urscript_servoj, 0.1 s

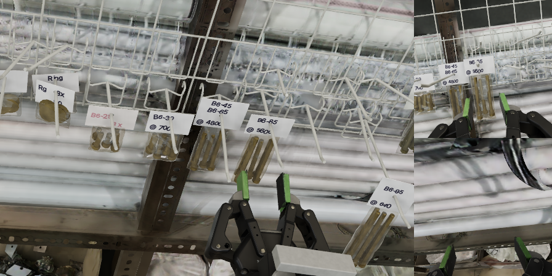R joints -6 -70 -43 -172 -13 157 -32, 352 -542 679, 82 2 -57, 1 -100 -2, 88. L joints 3 -67 -69 -139 62 142 -118, 274 -112 831, 97 -2 25, -2 -100 0, 44. Camera -273 186 1454, 68 -26 -69, -12 -96 25
servoj([-0.1056, -1.2202, -0.7556, -3.0088, -0.2330, 2.7376, -0.5501]) # right
rq_move(0) # right
servoj([0.0576, -1.1670, -1.2071, -2.4344, 1.0763, 2.4752, -2.0513]) # left
rq_move(126) # left

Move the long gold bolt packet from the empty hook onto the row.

servoj([-0.0206, -1.1679, -1.2259, -2.4506, 1.0171, 2.4026, -2.0075]) # left
